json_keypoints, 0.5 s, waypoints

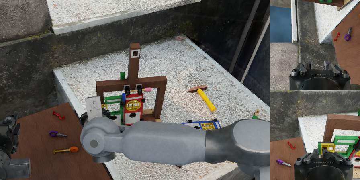R 664 45 126, 81 7 -58, 14 -99 7, 12. L 578 270 185, 94 0 -34, -34 0 -94, 36. Camera 2 3 869, 71 -10 -69, -7 -100 7
{"right": {"points": [567.4, 36.4, 195.8, 662.1, 61.0, 124.5, 666.7, 29.8, 126.9]}, "left": {"points": [465.3, 270.5, 225.4, 569.0, 270.5, 158.8, 587.7, 270.3, 211.3]}}

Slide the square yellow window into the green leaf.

{"right": {"points": [568.0, 23.5, 198.1, 662.7, 45.4, 127.0, 665.8, 25.7, 127.8]}, "left": {"points": [465.5, 270.7, 225.5, 569.2, 270.7, 159.0, 588.0, 270.6, 211.7]}}
